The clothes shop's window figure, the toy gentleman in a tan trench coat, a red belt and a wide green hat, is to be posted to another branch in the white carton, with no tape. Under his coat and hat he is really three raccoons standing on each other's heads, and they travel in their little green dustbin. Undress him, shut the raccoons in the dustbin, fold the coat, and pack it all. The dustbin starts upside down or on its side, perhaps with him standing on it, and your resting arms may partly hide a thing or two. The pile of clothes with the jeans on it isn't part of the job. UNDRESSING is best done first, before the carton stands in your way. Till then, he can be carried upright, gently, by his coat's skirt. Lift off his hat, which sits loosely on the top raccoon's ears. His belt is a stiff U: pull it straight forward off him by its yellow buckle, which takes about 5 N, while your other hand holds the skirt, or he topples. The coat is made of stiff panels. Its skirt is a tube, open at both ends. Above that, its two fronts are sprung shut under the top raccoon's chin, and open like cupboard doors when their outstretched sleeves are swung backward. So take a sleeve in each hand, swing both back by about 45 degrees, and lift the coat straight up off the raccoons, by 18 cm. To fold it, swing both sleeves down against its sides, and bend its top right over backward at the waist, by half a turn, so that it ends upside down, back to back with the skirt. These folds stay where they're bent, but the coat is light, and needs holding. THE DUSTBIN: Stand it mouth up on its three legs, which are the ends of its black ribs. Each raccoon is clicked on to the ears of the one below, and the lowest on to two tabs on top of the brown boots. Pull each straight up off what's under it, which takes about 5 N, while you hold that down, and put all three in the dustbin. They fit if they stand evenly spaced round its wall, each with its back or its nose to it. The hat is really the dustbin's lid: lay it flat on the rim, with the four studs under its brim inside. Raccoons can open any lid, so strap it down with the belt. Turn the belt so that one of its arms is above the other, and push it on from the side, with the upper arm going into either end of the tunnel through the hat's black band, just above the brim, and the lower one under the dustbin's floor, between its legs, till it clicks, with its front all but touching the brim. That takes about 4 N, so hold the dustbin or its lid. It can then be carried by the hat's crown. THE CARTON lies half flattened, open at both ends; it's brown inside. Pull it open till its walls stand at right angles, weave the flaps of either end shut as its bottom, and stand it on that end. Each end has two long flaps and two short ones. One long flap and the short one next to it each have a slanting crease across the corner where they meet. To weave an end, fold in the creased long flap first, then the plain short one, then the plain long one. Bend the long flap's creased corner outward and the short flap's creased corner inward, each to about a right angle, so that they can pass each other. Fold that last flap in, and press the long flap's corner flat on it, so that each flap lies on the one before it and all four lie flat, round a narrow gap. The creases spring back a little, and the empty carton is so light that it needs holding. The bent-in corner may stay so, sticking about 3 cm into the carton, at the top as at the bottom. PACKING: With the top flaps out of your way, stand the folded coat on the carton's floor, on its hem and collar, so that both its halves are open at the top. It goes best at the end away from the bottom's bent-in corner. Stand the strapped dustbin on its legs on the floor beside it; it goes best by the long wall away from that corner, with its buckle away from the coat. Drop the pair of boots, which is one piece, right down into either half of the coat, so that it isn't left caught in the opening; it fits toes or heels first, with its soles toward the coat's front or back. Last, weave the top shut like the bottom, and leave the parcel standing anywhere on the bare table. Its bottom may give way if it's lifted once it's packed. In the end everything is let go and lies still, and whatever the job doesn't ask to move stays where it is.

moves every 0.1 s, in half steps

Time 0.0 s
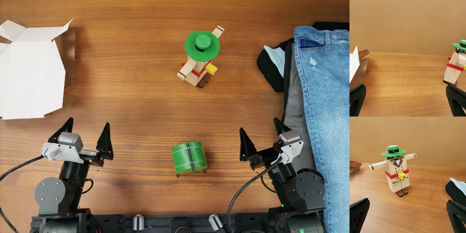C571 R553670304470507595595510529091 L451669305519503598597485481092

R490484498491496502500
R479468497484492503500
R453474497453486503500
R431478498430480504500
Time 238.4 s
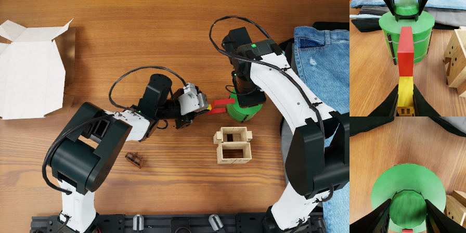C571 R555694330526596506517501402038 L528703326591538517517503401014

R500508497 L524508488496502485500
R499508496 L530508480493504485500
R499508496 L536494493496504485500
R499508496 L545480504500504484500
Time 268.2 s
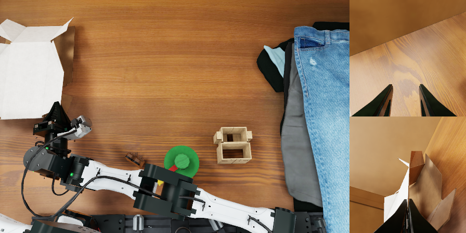C571 R422690326490503599534594501003 L360667276432564535545500589031

R498498501500500497500
hold
hold
hold
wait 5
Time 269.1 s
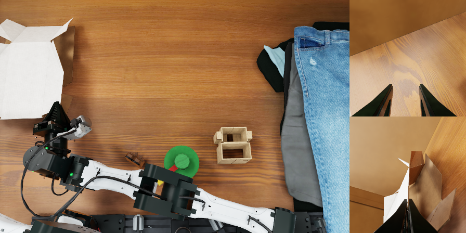C571 R422690326490503599535594501002 L360667276432564535545500589031

hold
hold
hold
hold
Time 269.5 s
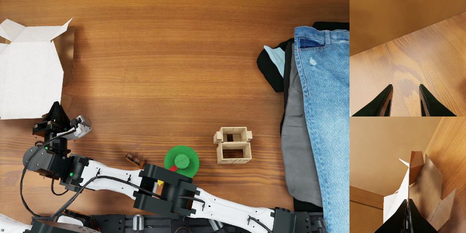C571 R422690326490503599535594501002 L360667276432564535545500589031

R508476522501494504498
R517454543504488507498
R535450557504476505498
R549438574505468503498
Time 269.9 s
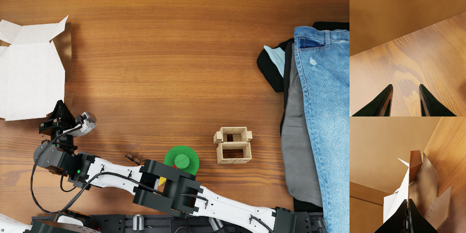C571 R424692330482503598536593504002 L360667276432564535545500589031

R561426582505462503498
R560424578507456505498
R552422566506452508498
R545424557508448509498
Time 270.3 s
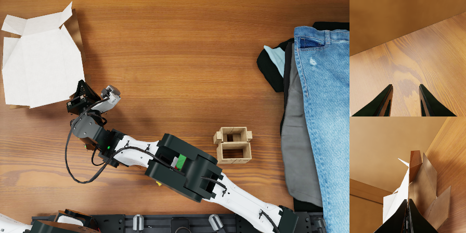C571 R437691344467504594537592509002 L360667276432564535545500589031

R542426551508446509498
R544428547508444509498
R547428544508444509498
R548430538509444508498
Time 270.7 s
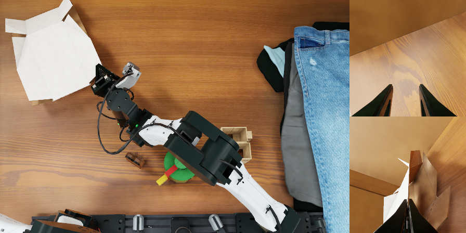C571 R449690356448504586534592516002 L360667276432564535545500589031

R548432533509444508498
R549432527509444508498
R550436526508446506498
R552438525509446505498
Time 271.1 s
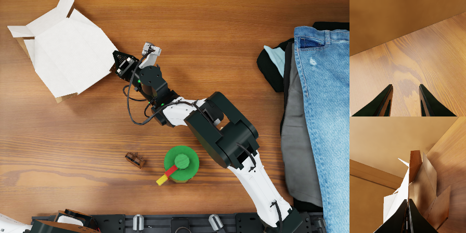C571 R458690366434505575531593522002 L360667276432564535545500589031

R555440525509448505498
R556440526509450505498
R557440525509452505498 L509492511501506504500
R560440522511454507498 L517482520501510507500
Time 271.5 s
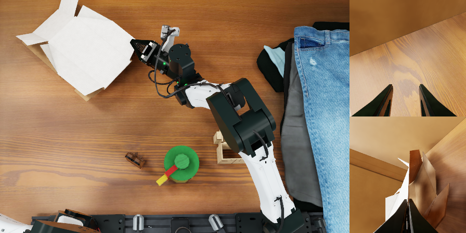C571 R472688375419504559525593528002 L360666276431564535546500589031

R565450519509456505498 L544486534493526514500
R569464518507458502498 L567498546483542517500
R574476517506462501498 L604520562471566524500
R575478515506462501498 L630538574462582526500
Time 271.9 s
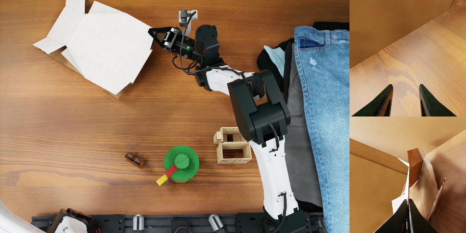C571 R485686382411503546520593532002 L371663284433558546563512577031

R577480514506464501498 L641548578456590534500
R580480511506466501498 L637546576455592540500
R581484510506468501498 L635548577459592547500
R583486509506470501498 L634548579461590551500
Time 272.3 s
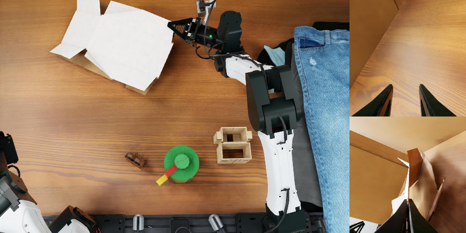C571 R498686387407503536517592534002 L392666296447556564585536539031

R585488508506470501498 L634550579467588554500
R586488506506472501498 L629552577471586556500
R585488505506472501498 L630568574471584556500
R582488504506474501498 L631582573471582556500
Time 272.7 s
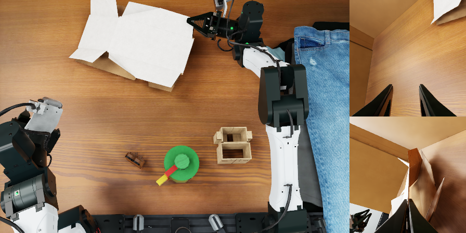C571 R514687392403503525512593536002 L419671314472549582575565486031

R562486500506478501498 L631586570475580557500
R546484496506480501498 L630590566478580560500
R524482491506484501498 L636586563486584561500
R511482488506488501498 L645586561490588560500
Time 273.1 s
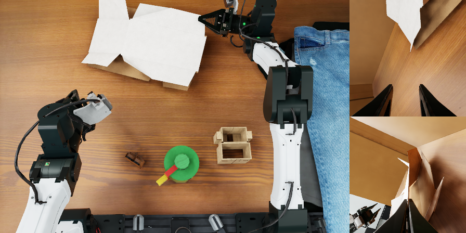C571 R521688393402503519510592537002 L439680327494549587544579459031

R490498485497494500498 L642568567500584560500
R476514484489496499498 L638552572508582559500
R478512487490498501498 L608536558509566548500
R484508487494498499498 L584522542508552535500
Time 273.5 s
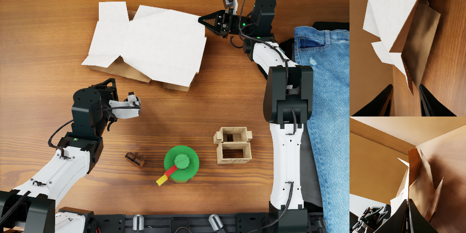C571 R521689392402504518510593535002 L459688339515548587501587451031

R484506487 L539536506498530523500
R487504487 L506554482487516513500
R487502487 L498544478488508507500
R486502486 L503540479490506503500
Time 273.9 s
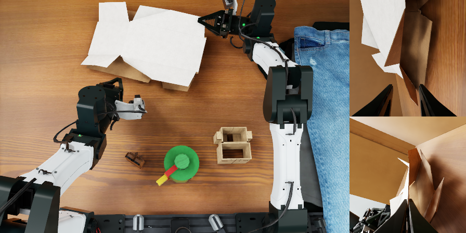C571 R521689393402504519510593535002 L463691341520549585488587453031

R486502486 L502538480490504501500
R486502486 L502536483490504501500
R486502486 L502534483490504501500
R486502486 L503532485490504501500
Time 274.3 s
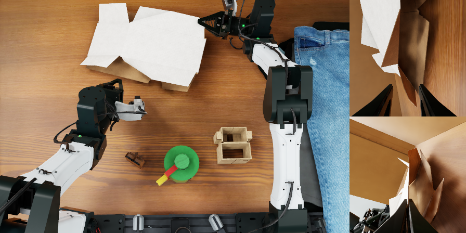C571 R520691392402504519510594533002 L463692340520549585488587452031

R485496489 L503532485490504501500
R491486492 L503530485492504499500
R496482495 L503530485492504499500
R502482499 L503532485492504499500
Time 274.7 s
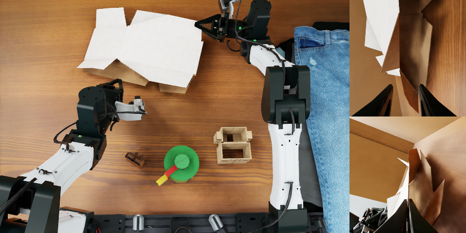C571 R518692391402505517510594532002 L463692340520549585487587452031

R504480499 L503532485490504501500
R504480499 L503532485490504501500
R504480499 L501530486492504499500
R504480499 L503530485492504499500
R503480500 L503530485492504499500
R503480500 L501532492494504499500
R503482500 L502532496
R503482500 L502536512499504498500
R503482500 L500536528503504497500
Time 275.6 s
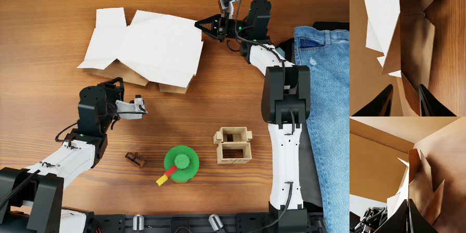C571 R518692391402505517510594532002 L464693342520547586488588455031

R503480500 L498540538505504496500
R503482500 L499540545506504495500
R503482500 L502538543506504495500
R503482500 L501544536502504496500
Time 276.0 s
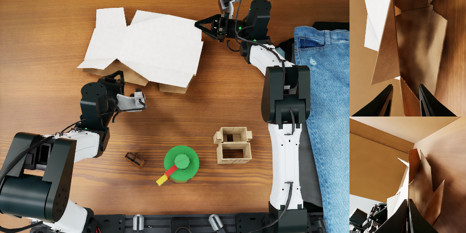C571 R518692391402505517510594532002 L463697350521541589489591460031

R503482500 L500542521
R503482500 L499534514500504497500
R503482500 L499540490493504498500
R503482500 L498554470484504500500
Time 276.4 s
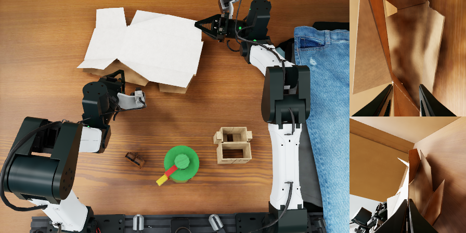C571 R518692391402505517510594532002 L463701352522540589490591461031

R503482500 L497548469484504500500
R503484500 L497546471484504500500
R503484500 L496538477487502500500
R503484500 L498536478489502499500
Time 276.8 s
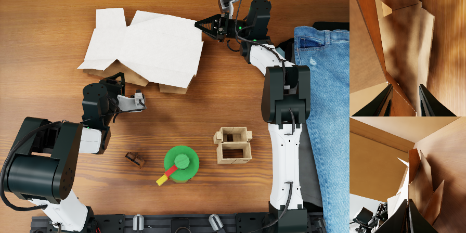C571 R518692391402505517510594532002 L463703351522542588490591459031

R503484500 L499534480490502501500
R503486500 L499534480490502501500
R504486502 L499534480489502499500
R504488502 L499534480490502501500
R503488503 L499534480490502501500
R504488502 L499534480490502501500
R504488502 L497534481490502501500
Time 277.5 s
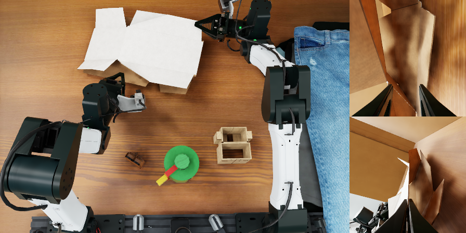C571 R518691391401504517510594532002 L463703351522543588490590458031

R503488503 L499534480490502501500
R504488502 L499526483492502499500
R504488502 L500520487494502499500
R503488503 L498518488494502499500
R504488502 L498518488494502499500
R504488502 L498518488494502499500
R504488502 L498518488494502499500
R503488503 L498518488494502499500
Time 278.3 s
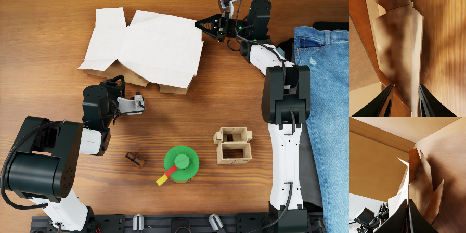C571 R518691390401504517510594532002 L463705349522545587489589456031

R504488502 L499516490
R503488503 L501512494
R503488503 L500506497
R503490503
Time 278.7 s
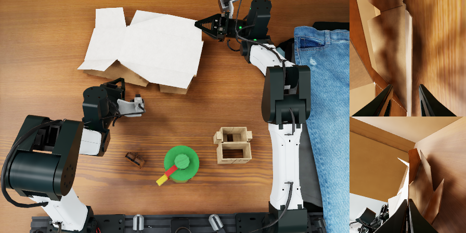C571 R518691390401504516510594532002 L463707348523546586489589455031

R503490503
R503490503
R503490503 L505484519507500499500
R503490503 L512468539513500497500
R503490503 L517474546513498497500
R501492502 L523480549512498498500
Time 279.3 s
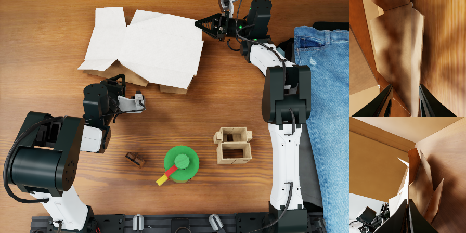C571 R518691390401504516510594533002 L463706351523544587489590457031

R501494502 L520496543506496498495
L517502543506496498495
L517498543507496496500
R500512500 L519492541507496496500
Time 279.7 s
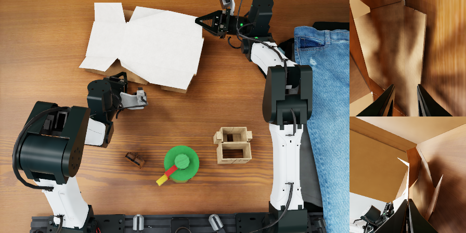C571 R518687391401504517510593535002 L464710355522545587489589457026

R500518500 L518486534507498496500
R502520499 L518478531509498495500
R499520498 L509492511502500496500
R497520497494498502498 L501508494496502498500
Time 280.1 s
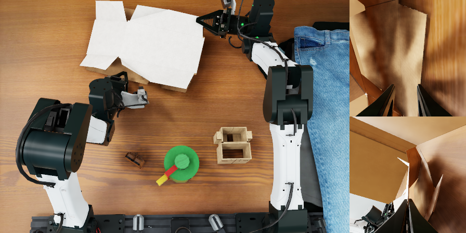C571 R519687391402504518510593535002 L464711357521546586489589456026

R497520497494498502498 L501506494497502497494
R497524497493498501498 L506506495497502497494
R497530497489500499498 L505504496499502498488
R497528497492500499498 L503502500499500498489
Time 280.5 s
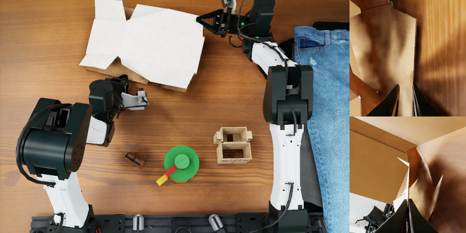C571 R519686391402503518509593536002 L464713355522547586489588455013

R497526497493500501498 L504498502499500498491
R497526497 L504494505502500499494
R497526497493498501498 L504492505502500499495
R497528497492498499498 L504492505
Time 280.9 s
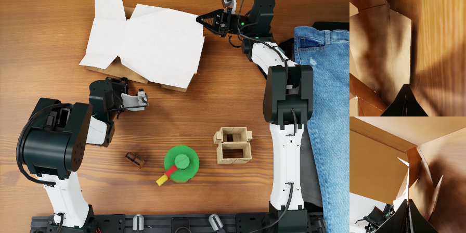C571 R519686391402503518509593536002 L464713355522547585489588454000

R497528497492500499498 L504492505
R497526497494500499498 L504492505
R499524498 L504492505
R497524497 L504492505
R497524497 L504492505
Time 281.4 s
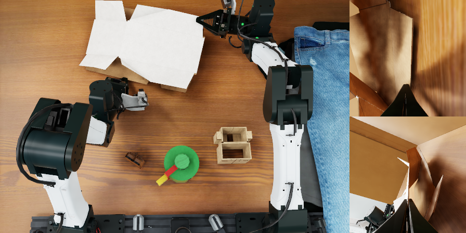C571 R519687391402503518509593535002 L464713355522547585489588454000

R499524498 L504492505
R499522498 L504492505
R499522498 L504492505
R499522498 L502492506
R499522498 L502492506
R497522500 L502492506
R499522498 L502492506
R499522498 L502492506
R499522498 L504492505
R499522498 L503494503
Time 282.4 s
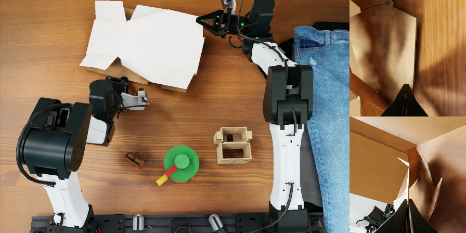C571 R519687391402503518509593535002 L464713356522547585489588454000

R499522498 L500496503
R497520500 L498496501
R497520500 L498496501
R497518500
R497518500 L501496502
R497518500 L501496502
R497518500 L501496502
R497518500 L501496502
R499518498 L501496502
R499518498 L498496501
R497514500 L498496501
R497514500 L498496501
R497514500 L501496502
R497514500 L501496502
R499514498
R497512500 L498496501
R497512500 L498496501
R500512500 L498496501
R497512500 L498496501
R497512500 L501496502
R499512498 L501496502
R497512500 L499478498504500499500
R497512500 L497462497509500498500
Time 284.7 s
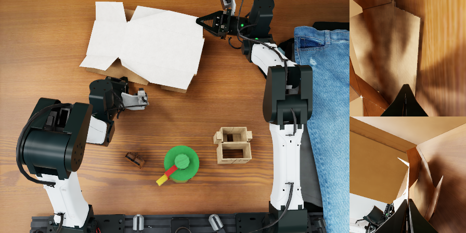C571 R519688391402503518509593534002 L464712356523547586489589455000

R500504503500500500498 L494452484507500499510
R499496506504500499498 L493454467504500499510
R506492510508500501498 L502472459500498500533
R514488517511500501498 L513488463497496500527
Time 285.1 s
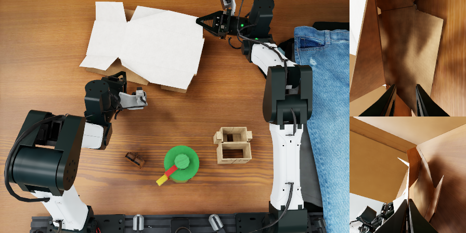C571 R519688391402503517509593536002 L464704353523543587490590458029

R522496520510500502498 L518502485497494503512
R529500520507500502498 L524508504497494503500
R527504519 L512508508500494503500
R527508517503498500498 L503508510500494503500
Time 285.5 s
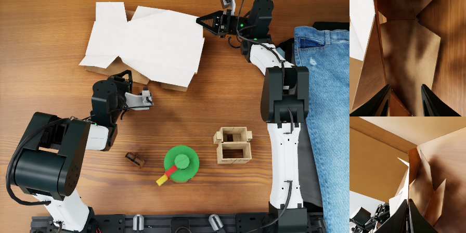C571 R519690393401502517508592539002 L468704353523543587490590458036

R526508515 L489530491493496504500
R524506516 L483544473488500505500
R522504513 L484542474488500505500
R520500512 L488540473488500505500
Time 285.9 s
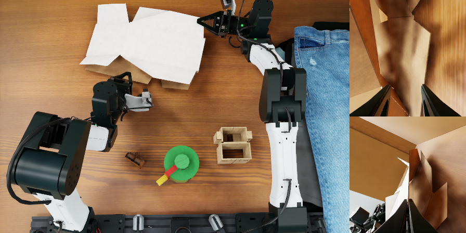C571 R520693395401502516508592539002 L468705352522545587490589456036

R505512506497502500498 L490532482491500505500
R490524501490502501498 L490532482493500504500
R490522501490502501498 L490532482493500504500
R497522503492504499498 L490532482491500505500
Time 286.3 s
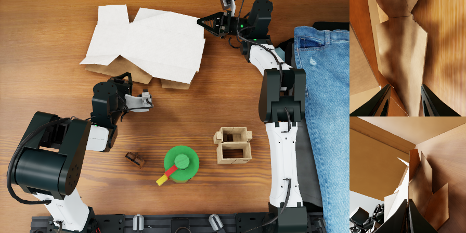C571 R520694395401502516508592538002 L468705352522545586490589456036

R498518501493504501498 L490530485493500504500
R497514503494502499498 L490528485493500504500
R497510503 L490528485493500504500
R498510504 L490528485493500504500
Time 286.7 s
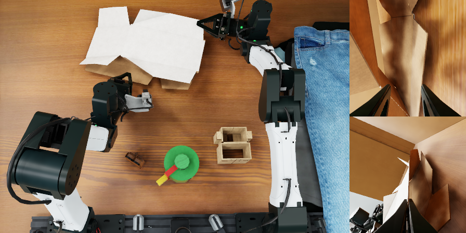C571 R520695394401502516508593536002 L468705352522545586490589456036

R498506504 L490528485493500504500
R498504504 L490528485493500504500
R498504504 L491526486494500505500
R498506504 L495516491
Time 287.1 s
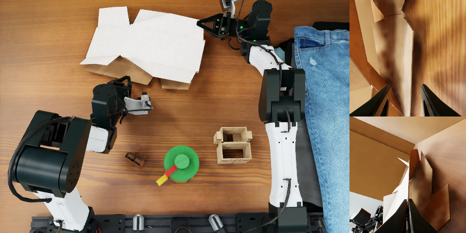C571 R520695394401502516508593536002 L467708350521548585489588453036

R498506504 L497506497
R498504504
R498506504
R498506504
R498506504
R498504504
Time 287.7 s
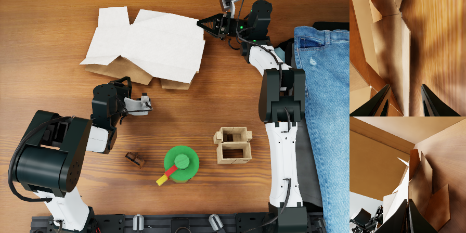C571 R520695394401502516508593536002 L467709350521548585488588453036

R498506504 L502496506504496499500
R498504504 L507490512506494498500
R498504504 L512484521509494498500
R498504504 L516478531510494497500
